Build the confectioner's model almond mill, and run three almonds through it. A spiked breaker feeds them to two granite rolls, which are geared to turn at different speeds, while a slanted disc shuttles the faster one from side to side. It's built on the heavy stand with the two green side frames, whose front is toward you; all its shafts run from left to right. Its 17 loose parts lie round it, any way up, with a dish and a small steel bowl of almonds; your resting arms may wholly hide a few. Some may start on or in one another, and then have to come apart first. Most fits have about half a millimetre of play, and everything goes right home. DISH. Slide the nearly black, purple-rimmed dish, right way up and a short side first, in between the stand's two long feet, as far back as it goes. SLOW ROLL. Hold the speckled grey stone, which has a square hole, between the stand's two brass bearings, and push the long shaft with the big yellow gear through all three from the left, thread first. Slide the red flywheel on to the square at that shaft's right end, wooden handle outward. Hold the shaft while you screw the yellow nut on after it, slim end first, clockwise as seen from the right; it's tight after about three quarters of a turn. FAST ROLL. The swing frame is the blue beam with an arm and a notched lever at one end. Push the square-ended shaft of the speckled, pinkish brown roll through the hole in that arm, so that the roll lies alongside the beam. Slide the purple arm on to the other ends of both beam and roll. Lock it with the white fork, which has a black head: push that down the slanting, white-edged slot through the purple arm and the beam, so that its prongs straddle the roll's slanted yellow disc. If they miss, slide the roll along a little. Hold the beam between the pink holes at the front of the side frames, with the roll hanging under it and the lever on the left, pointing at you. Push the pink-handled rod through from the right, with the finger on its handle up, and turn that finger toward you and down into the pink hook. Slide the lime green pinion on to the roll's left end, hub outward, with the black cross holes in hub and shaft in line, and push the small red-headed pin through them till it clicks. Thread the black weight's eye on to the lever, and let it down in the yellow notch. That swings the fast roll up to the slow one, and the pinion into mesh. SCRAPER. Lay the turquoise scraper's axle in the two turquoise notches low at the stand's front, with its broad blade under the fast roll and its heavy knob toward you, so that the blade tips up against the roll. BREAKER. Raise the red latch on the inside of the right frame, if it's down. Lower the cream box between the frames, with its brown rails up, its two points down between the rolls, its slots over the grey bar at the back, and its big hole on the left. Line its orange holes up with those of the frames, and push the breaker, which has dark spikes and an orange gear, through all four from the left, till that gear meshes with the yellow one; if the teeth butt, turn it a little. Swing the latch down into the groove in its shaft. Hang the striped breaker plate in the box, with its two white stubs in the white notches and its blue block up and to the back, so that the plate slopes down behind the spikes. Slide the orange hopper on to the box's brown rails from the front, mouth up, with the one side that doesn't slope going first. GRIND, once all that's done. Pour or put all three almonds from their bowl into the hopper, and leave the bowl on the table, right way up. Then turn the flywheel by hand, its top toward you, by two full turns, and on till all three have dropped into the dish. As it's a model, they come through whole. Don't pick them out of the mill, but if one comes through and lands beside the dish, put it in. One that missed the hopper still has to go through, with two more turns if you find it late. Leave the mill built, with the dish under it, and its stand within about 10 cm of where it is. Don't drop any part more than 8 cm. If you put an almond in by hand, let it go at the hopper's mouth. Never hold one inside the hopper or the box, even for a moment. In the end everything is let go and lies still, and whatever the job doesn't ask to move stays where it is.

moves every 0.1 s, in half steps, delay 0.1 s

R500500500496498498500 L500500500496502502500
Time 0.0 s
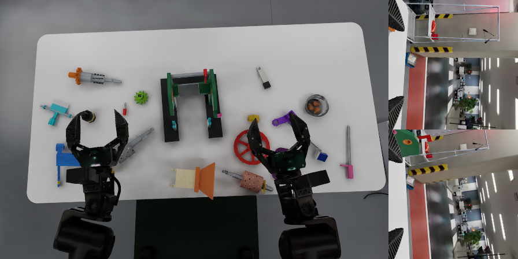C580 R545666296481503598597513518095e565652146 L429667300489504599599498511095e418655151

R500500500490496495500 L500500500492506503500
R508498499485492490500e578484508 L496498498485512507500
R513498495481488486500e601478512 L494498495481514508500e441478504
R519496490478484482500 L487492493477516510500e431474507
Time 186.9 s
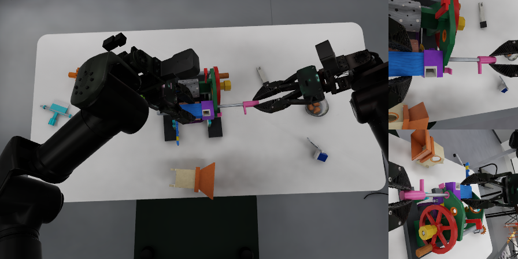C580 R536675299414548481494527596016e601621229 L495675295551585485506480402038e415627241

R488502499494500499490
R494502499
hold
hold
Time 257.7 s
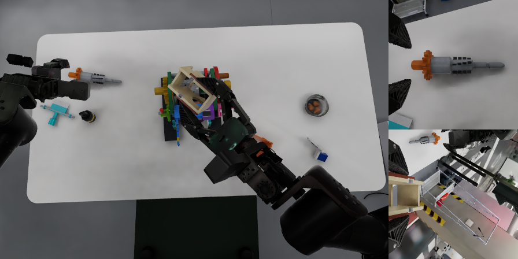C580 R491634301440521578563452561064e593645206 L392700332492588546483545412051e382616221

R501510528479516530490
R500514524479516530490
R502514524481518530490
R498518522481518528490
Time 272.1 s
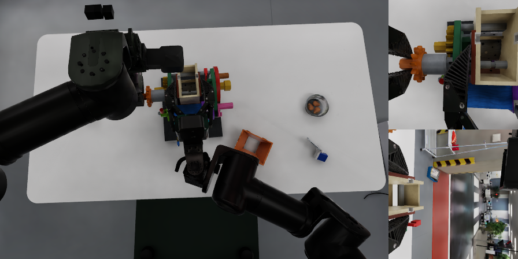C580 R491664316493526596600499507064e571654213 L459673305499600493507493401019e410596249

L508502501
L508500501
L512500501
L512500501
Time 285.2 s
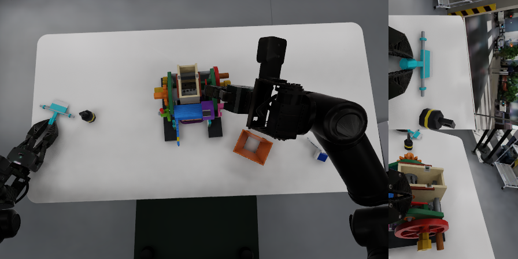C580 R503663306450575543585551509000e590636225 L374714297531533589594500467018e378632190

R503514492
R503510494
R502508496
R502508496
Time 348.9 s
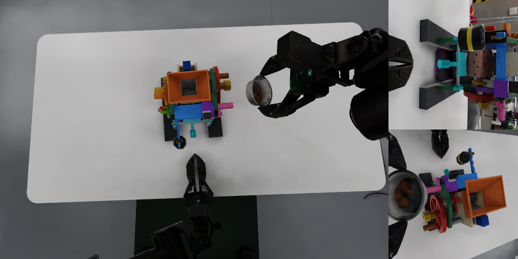C580 R530652300449586505510501599078e607605231 L495710268493529595600500508000e424662178

R439470506504496504490
R439474506
R435476508
R439476506
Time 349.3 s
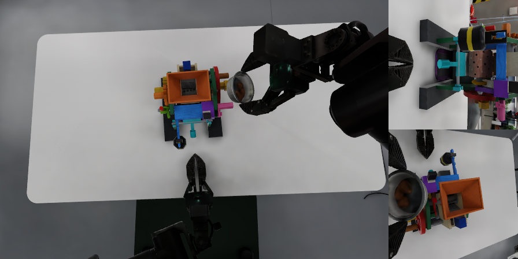C580 R515647301447585504508500600078e599605238 L495710268493529595600500508000e424662178

R441478508
R437480510
R439482508
R439484510
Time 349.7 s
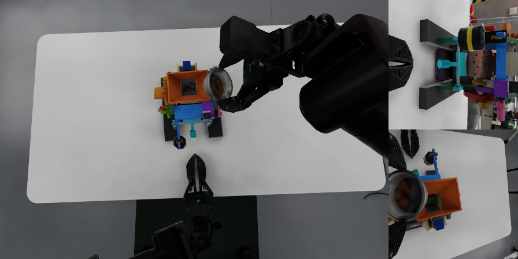C580 R503643302447585505508500600078e589605245 L495710268493529595600500508000e424662178

R435486512
R439490508
R445494511
R451496511
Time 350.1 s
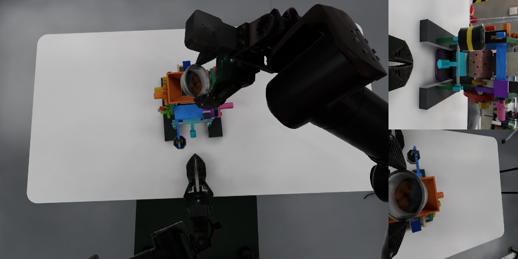C580 R492642304447585505508500600078e581604250 L495710268493529595600500508000e424662178

R455498510
R465498509
R479498506
R483498506
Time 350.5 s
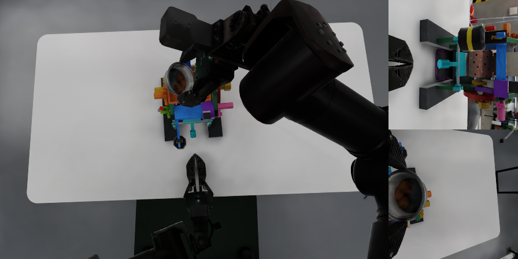C580 R484643305447585504508500600078e574604253 L495710268493529595600500508000e424662178

R485500509
R485500507
R487498507
R487498507
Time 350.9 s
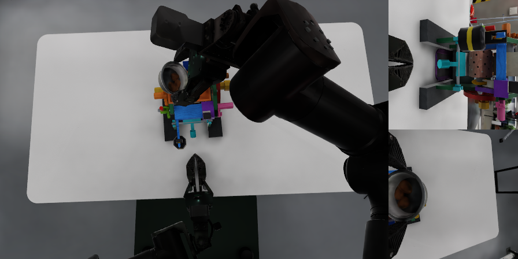C580 R481643305447585504508500600078e571604253 L495710268493529595600500508000e424662178

R485500507
R487500507
R494498503e498486504
R500496504e502486502
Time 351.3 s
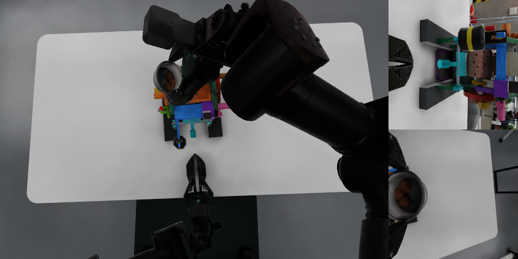C580 R478644305447585504508500600078e569604254 L495710268493529595600500508000e424662178

R505496507
R505498507
R504498504
R504498504
R502498502
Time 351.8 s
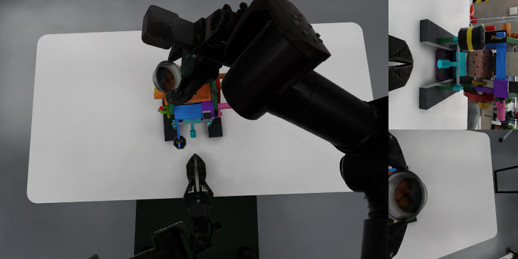C580 R479643306447585505508500600078e570603254 L495710268493529595600500508000e424662178

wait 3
R502498500502500504490
R502498500501500510490
R502500500500500518490
R502502498500500524490
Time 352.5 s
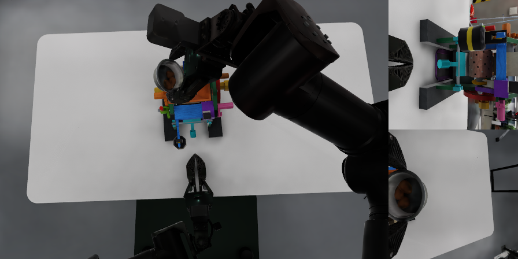C580 R479642307440580506508499600078e574608251 L495710268493529595600500508000e424662178

R504502498501500530490
R504502498502500536490
R508504497502502540490
R510506497500502540490
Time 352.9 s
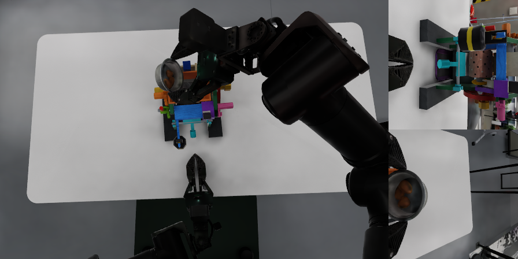C580 R479642307424564507508498600078e580618244 L495710268493529595600500508000e424662178

R510506497500500536490
R512506499501502534490
R510506499499502526490
R510506499498502518490
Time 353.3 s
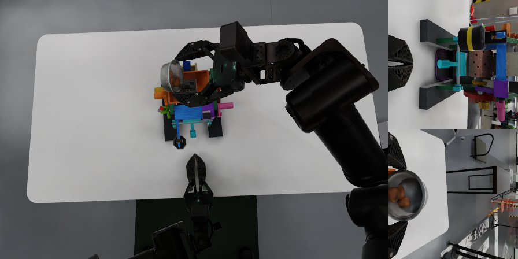C580 R481642306411544508508499600078e585629235 L495710268493529595600500508000e424662178

R506498499500500516490
R506498501501500514490
R508498501500502522490
R510494499501502530490
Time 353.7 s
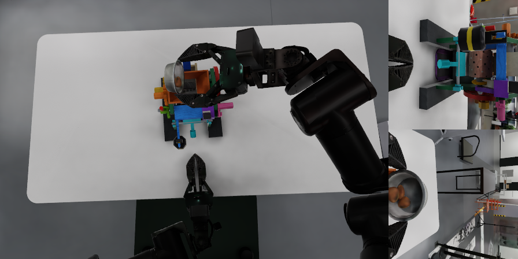C580 R482640306406532508508498600078e586635230 L495710268493529595600500508000e424662178

R512502497501500530490
R510502499501500528490
R508500501499502526490
R508500499499502526490
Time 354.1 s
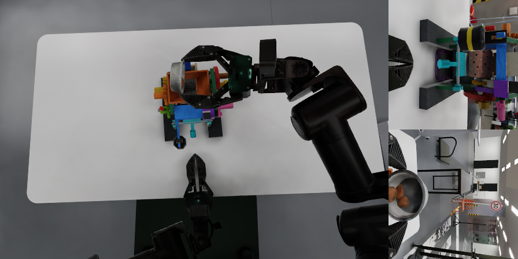C580 R483640306401513508508499600078e584641224 L495710268493529595600500508000e424662178

R510498499499500528490
R510500499499500528490
R510500501501502526490
R510502501499502526490
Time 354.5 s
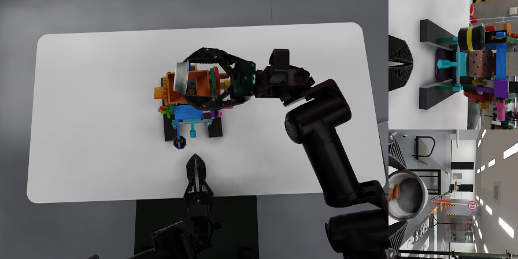C580 R485639306401491507507499600078e579647220 L495710268493529595600500508000e424662178

R510502501499500526490
R510502501501502526490
R512500503501502526490
R512502501499500526490
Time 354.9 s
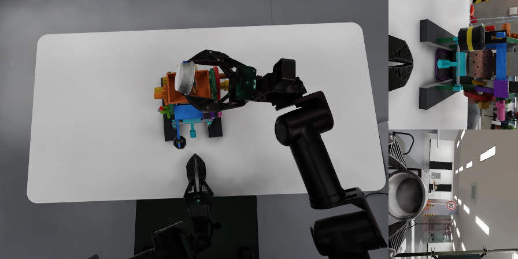C580 R487638305403475506507498600078e573650219 L495710268493529595600500508000e424662178

R510502503499502526490
R510502503500502524490
R508504503498502518490e485500507
R508502505499502514490e493496509
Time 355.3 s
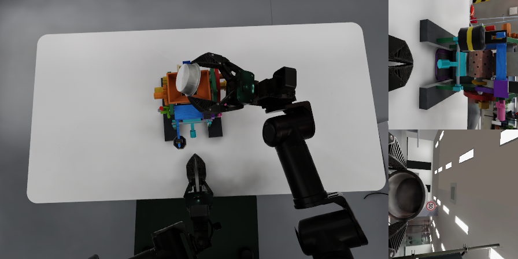C580 R489638306410458507508499600078e566652219 L495710268493529595600500508000e424662178

R502504500501500506490
hold
hold
hold
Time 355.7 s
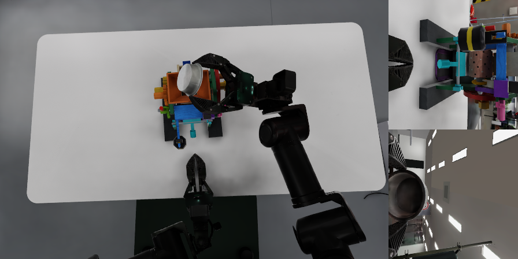C580 R489639306410457507508499600078e567651220 L495710268493529595600500508000e424662178

hold
R508492501499500494490
R516488500497500486490
R536492500499500474490
R548496499499500468490
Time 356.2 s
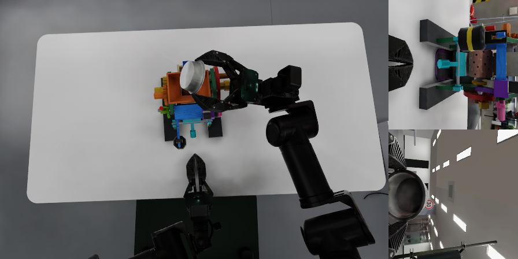C580 R494637306405469507508500600078e576648219 L495710268493529595600500508000e424662178

R564498500500500464490
R570502501498500462490
R544500502500502478490
R544504502500502480490
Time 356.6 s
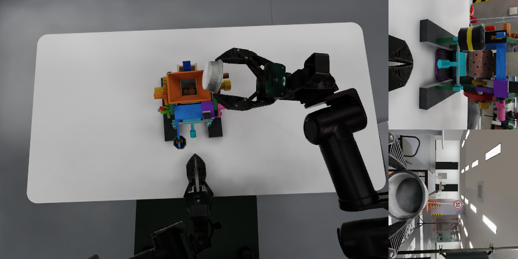C580 R505637306401489508508500600078e590642217 L495710268493529595600500508000e424662178

R556520502497500472490
R556514505501500474490
R552512503500500476490
R560522500497500472490
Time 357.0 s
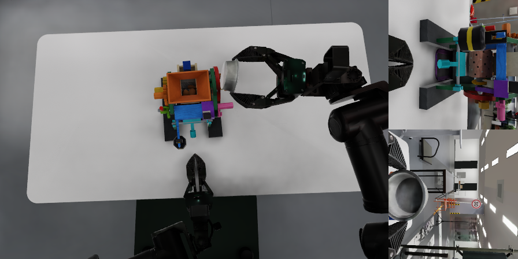C580 R514641307400505508508500600078e597636217 L495710268493529595600500508000e424662178

R558520504498502476490
R556522504500500476490
R560532500499500474490
R562526504498502476490
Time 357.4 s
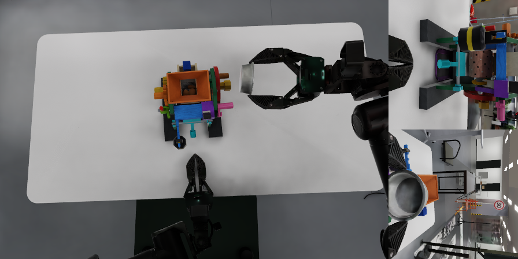C580 R526646307403524508508499600078e604630217 L495710268493529595600500508000e424662178

R560530502497500474490
R562534502497500472490
R562532504498502476490
R562536502498502476490
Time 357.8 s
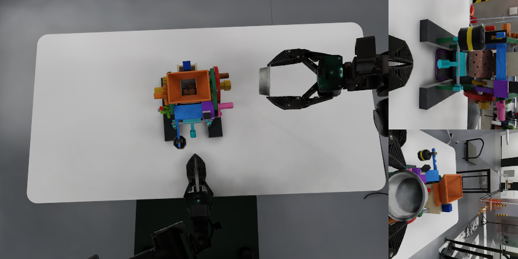C580 R540654307410544507508500600078e608624217 L495710268493529595600500508000e424662178

R562540500497500474490
R560536502497500474490
R560538502499502474490
R562540502499502474490
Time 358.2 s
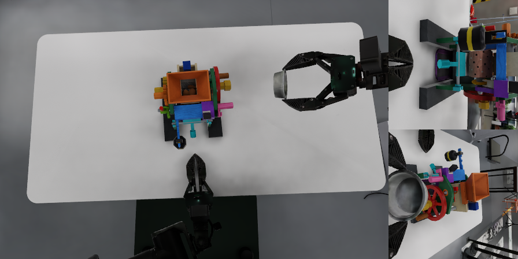C580 R552662307420560507508500600078e610620217 L495710268493529595600500508000e424662178

R560540500496500476490
R558540500496500476490
R560544500499502474490
R556542500499502474490
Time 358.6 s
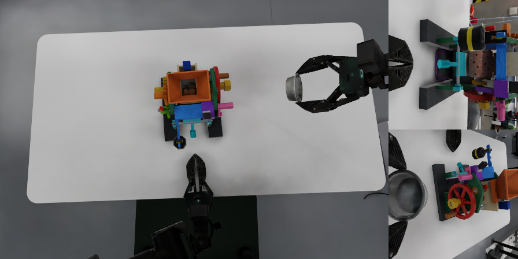C580 R564671307433574506509500600078e611618218 L495710268493529595600500508000e424662178

R556542500497500474490
R556544500497500474490
R550540501498500476490
R550542499499500474490
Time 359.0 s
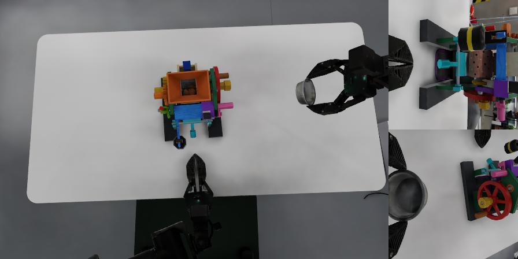C580 R575680307448585504508500600078e611616219 L495710268493529595600500508000e424662178

R554548499497502472490
R544540498496502476490
R542542500498500476490
R546550501499500470490
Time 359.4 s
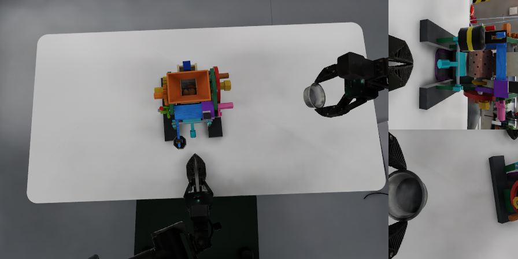C580 R584688307464593504509500600078e611616220 L495710268493529595600500508000e424662178

R534540497496500478490
R528540499496500476490
R542550500497500466490
R520536498498498480490
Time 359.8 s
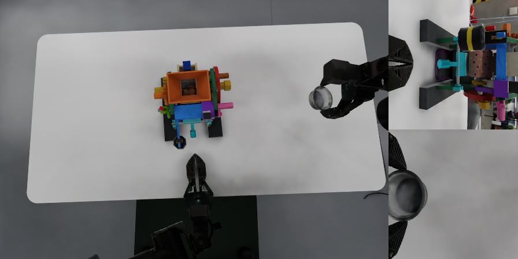C580 R594698307485599502509500600078e609617222 L495710268493529595600500508000e424662178

R514534497498500480490
R528542501497502470490
R510534497496498480490
R506530497498498482490
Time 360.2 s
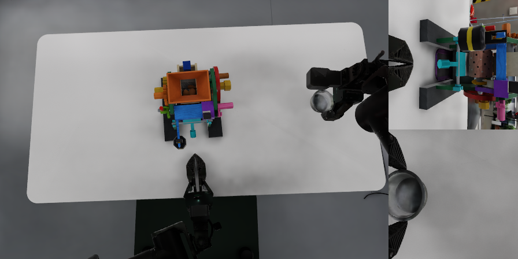C580 R597705307503600500509500600078e605620224 L495710268493529595600500508000e424662178

R516530500498502476490
R502530498498500482490
R498524498499500490490
R504520500
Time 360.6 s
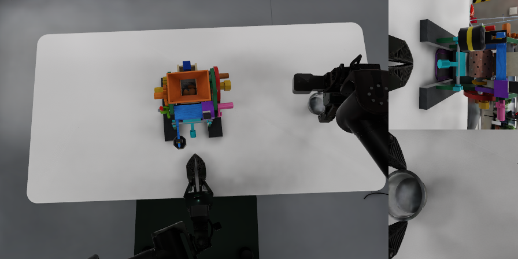C580 R598710307514599499509499600078e602622226 L495710268493529595600500508000e424662178

R502518500
R504518498
R502518496498500498490
R501518494
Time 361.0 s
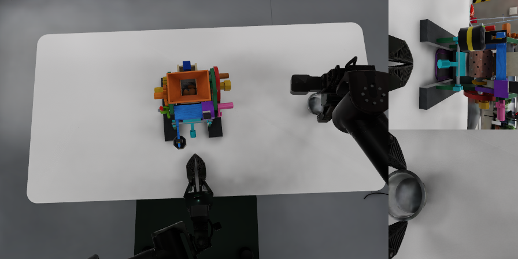C580 R599713307514599499510500600078e601623227 L495710268493529595600500508000e424662178

R500518496
R502514496
R502510496
R500506498
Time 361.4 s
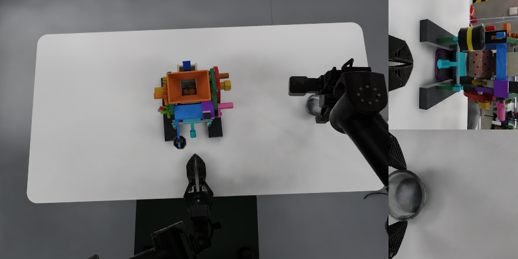C580 R599715307515599499510500600078e600624227 L495710268493529595600500508000e424662178

R500504498
R500504498
R502502496
R502502498
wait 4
R500500498500500500518
R500500500500500500518
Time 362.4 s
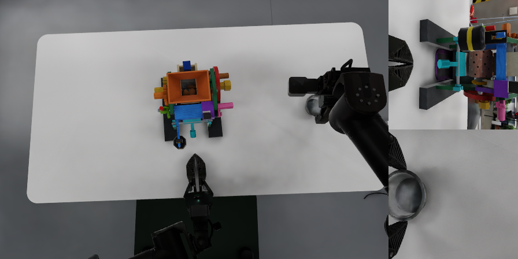C580 R599715307515599499509500600079e600624227 L495710268493529595600500508000e424662178

R500500500500500500515
R500500500500500500508
hold
hold
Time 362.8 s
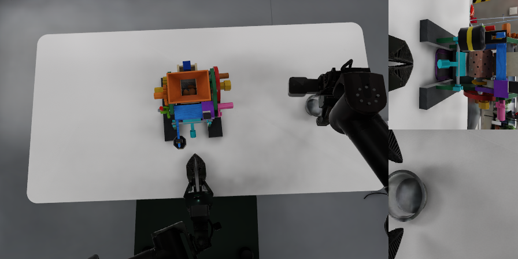C580 R599715307515599499510500600096e600624227 L495710268493529595600500508000e424662178

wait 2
R498488500
R496478500
R496460502
R493446505
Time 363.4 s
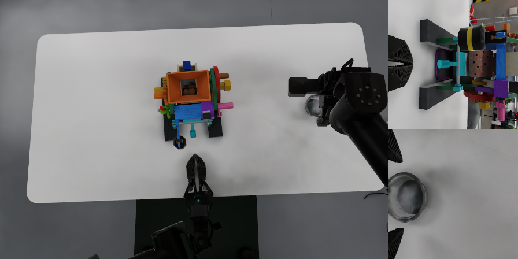C580 R598712306515599498509501600096e602623226 L495710268493529595600500508000e424662178

R491438509507496509500
R487438509511492515500
R479444508512490523500
R461454510513488529500
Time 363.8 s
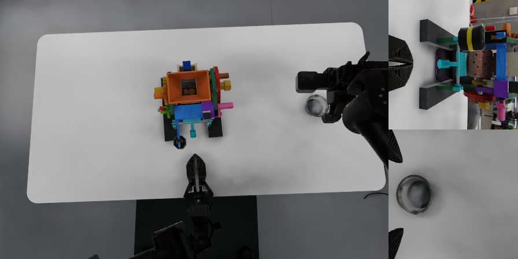C580 R594700308504600504504496600096e607619223 L495710268493529595600500508000e424662178

R452464513515490530460
R442470516515490530460
R461482508508492519460
R461484510507492515460
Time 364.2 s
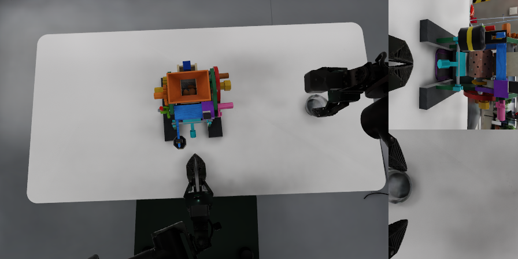C580 R584694310484598513499487599059e611617219 L495710268493529595600500508000e424662178

R442484516510492521468
R440484516510492521478
R440486514508492519489
R434484518508492521500
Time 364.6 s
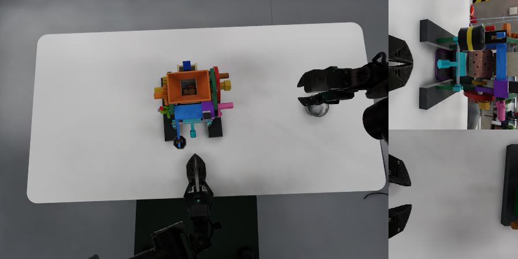C580 R570690314468593518495479598028e610619219 L495710268493529595600500508000e424662178

R432486517510492521500
R434488518510492521500
R432490515508490523500
R434490516508492521500
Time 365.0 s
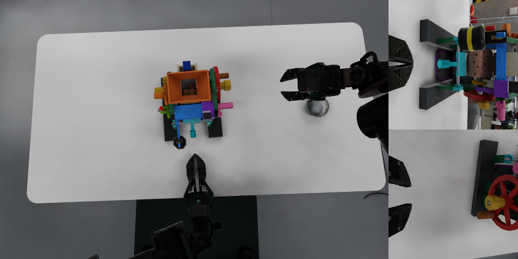C580 R557688317454586522492472596028e608622220 L495710268493529595600500508000e424662178

R436490518510492521500
R432490517512490525500
R444494515508492521500
R446500515508492521500
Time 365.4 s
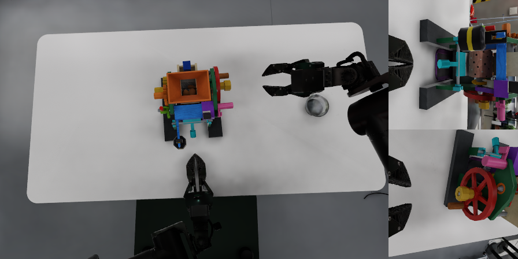C580 R544686321440576524491463593028e603626222 L495710268493529595600500508000e424662178

R444498517510492523500
R454502514508494521500
R465506511506494517500
R471508509505496515500
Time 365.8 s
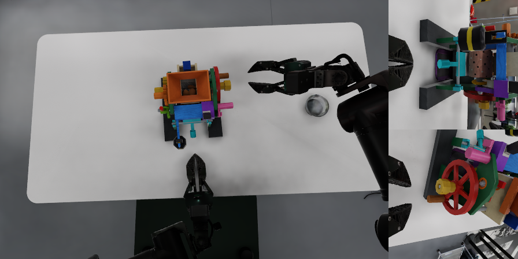C580 R534686323428565525491456589028e597630225 L495710268493529595600500508000e424662178

R475504510505496515500
R481502510505496511500
R491500509503500506500
R491500507502500504500
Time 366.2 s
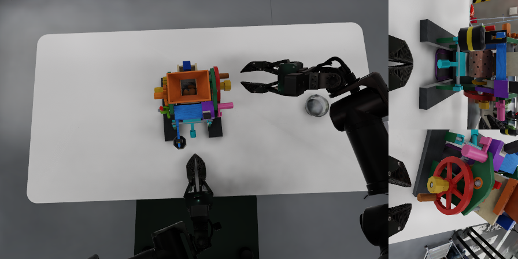C580 R530687325423558525493453588028e592632228 L495710268493529595600500508000e424662178

R489504505501498506500
R487504507503498506500
R489506507503498506500
R489506505502498504500
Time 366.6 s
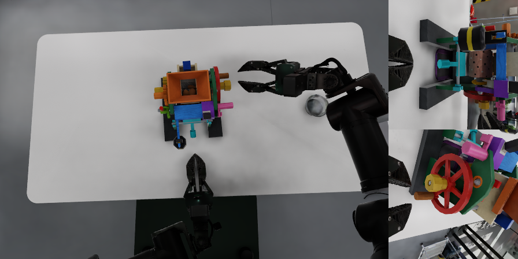C580 R528688325420554525493450587028e590633229 L495710268493529595600500508000e424662178

R494504503
R498498502
hold
hold
